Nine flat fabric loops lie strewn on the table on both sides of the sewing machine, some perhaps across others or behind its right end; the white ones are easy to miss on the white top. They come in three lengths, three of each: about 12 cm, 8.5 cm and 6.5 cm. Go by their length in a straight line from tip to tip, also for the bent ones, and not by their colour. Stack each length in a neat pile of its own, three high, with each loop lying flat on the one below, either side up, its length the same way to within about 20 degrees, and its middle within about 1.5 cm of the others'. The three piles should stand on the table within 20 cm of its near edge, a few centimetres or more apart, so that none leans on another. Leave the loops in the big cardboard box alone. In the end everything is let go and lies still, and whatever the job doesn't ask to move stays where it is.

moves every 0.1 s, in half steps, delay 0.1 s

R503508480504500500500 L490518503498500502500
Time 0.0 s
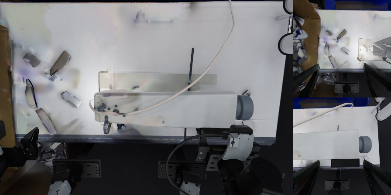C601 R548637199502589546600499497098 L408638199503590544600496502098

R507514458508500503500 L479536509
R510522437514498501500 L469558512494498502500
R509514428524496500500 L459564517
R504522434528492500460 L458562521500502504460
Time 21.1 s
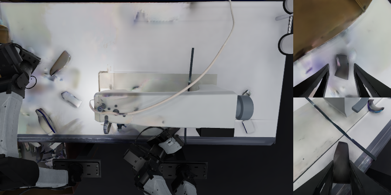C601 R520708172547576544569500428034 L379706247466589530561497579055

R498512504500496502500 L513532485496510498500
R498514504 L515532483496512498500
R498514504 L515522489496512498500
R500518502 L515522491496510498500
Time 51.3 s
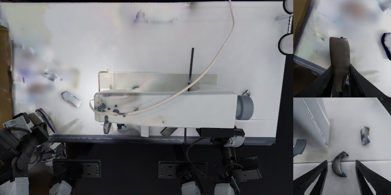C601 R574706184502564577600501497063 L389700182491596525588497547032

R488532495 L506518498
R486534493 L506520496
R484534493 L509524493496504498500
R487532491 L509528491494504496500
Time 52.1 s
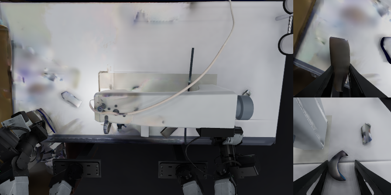C601 R575710185503563578600500496059 L388700184489596527588497547032

R485518491496502504494 L513526483492504493500
R485516491496502504494 L513526483492504493500
R487514491496502504494 L513522485492504495500
R492510495498500504494 L509514491494502498500
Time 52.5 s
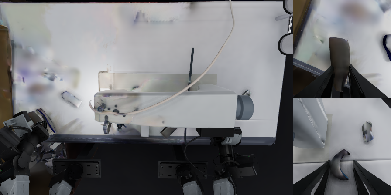C601 R574711184503564577600500496050 L389702182490596525589497546032

R496506498498500502494 L504506494
R496506498498500502494
R496506496498500502494
R496506496498500502494
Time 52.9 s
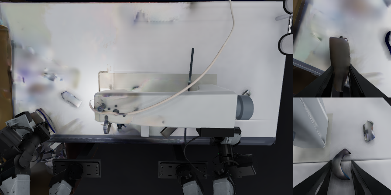C601 R574711184503563577600501496042 L389704182491597524589497546032

R496506496498500502494
R498506496498500500494
R498506496498500500495
R498504496498502500494
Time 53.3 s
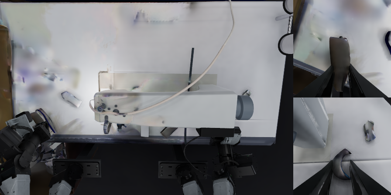C601 R573711184502563577600501496037 L389704182491597524589497545032

R498504496496502502507
R500504496
R498504496
R498504496
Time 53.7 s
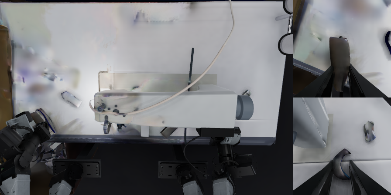C601 R573711184503563578600501496036 L389704182491597524589497545032

R498504496
R498504496
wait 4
R500480498 L502502500500500498526
R500458498 L502502498500500498526
R497434492 L500502498500500500515
R498412494
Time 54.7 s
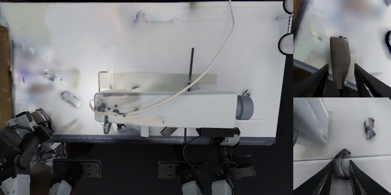C601 R572710182503567574600502494036 L390704182491597524589497545057

R491406483506494498500 L500482500
R478414468504494500500 L498466502
R463422457502492502500 L500446504
R451424459502488504500 L497424512
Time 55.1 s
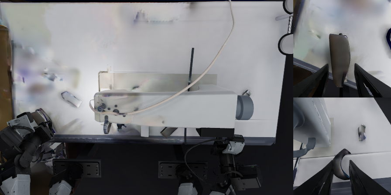C601 R572699178506568573600500491036 L390704180492597522589497545057

R436426468502486504500 L510430529508490505500
R423430475504486504500 L528448538508482505500
R411440486504486504500 L543472543508472503500
R408450492502488502500 L537480545508464505500
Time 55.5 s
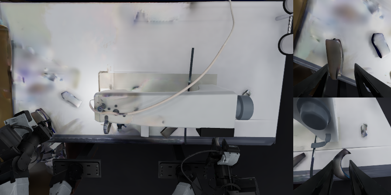C601 R564691171505571570600499493036 L394697185493597524589496545057

R408462500502488504500 L529482550510458507500
R412468502502494504500 L524486554509456509500
R426474503504500506500 L524488558509454509500
R436480504503506508500 L524488562513454511500
